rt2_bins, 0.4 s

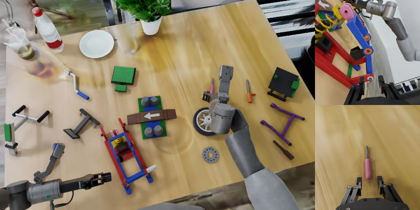R 591 -148 29, 71 -4 -71, -6 -100 0, 31. L 232 193 86, 33 -94 -11, -37 -24 90, 29. Camera 123 25 878, 43 4 -90, 10 -100 0

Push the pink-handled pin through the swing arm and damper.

0 137 127 119 128 129 129 255 128 128 128 128 128 128 149
